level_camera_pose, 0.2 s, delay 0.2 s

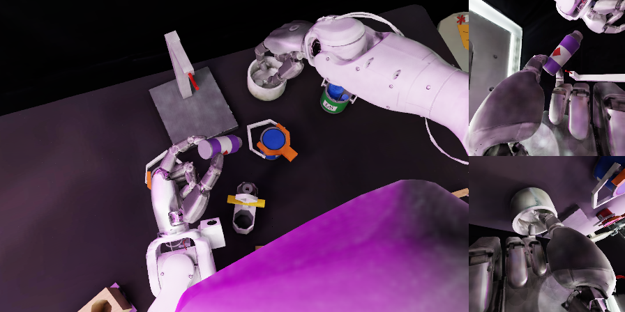R 75 748 459, -24 97 -10, 39 0 -92, 22, tips -41 -80 193, -37 -113 197, -24 -81 96, -2 -80 90, 17 -88 80. L -39 592 217, 69 -33 65, -62 20 76, 30, tips -43 77 187, -42 122 193, -24 86 93, -4 87 86, 15 92 76. Camera 795, 0 94 33, 100 0 0
R519687365476597490539500408022t500500500i500500500m500500500r500500500l500500500 L490648304569467565438520576030t500500500i500500500m500500500r500500500l500500500

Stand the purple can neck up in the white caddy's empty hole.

R521684366476597491539501408024 L489649304567464565439525576017
